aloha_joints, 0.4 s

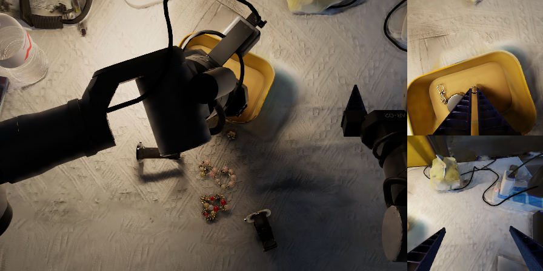R joints 2 -9 1 -120 -13 56 -95, 439 -223 91, 81 11 -58, 14 -99 0, 103. L joints -51 32 -57 -91 37 65 57, 436 27 32, 39 -25 -89, -54 -84 0, 11. Camera 184 28 1011, 16 2 -99, 14 -99 0
[-0.895, 0.560, -0.989, -1.581, 0.651, 1.140, 0.994, 0.11, 0.037, -0.149, 0.012, -2.100, -0.223, 0.982, -1.652, 1.00]

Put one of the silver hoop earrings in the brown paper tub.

[-0.898, 0.536, -0.998, -1.536, 0.640, 1.114, 1.001, 0.00, 0.037, -0.149, 0.012, -2.100, -0.223, 0.982, -1.652, 1.00]
